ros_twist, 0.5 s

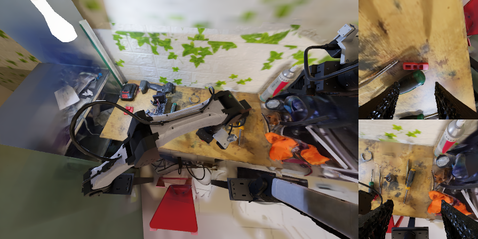R 273 -358 297, 44 0 -90, -3 -100 -1, 71. L 220 -110 48, 5 11 -99, -80 60 3, 52. Camera 34 -15 561, 45 5 -89, 4 -100 -3

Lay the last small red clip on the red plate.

right_twist: {linear: {x: 0.001, y: 0.000, z: -0.001}, angular: {x: 0.00, y: 0.01, z: 0.00}}
right_gripper: {position: 0.070}
left_twist: {linear: {x: 0.000, y: 0.000, z: -0.029}, angular: {x: 0.00, y: 0.00, z: 0.00}}
left_gripper: {position: 0.052}
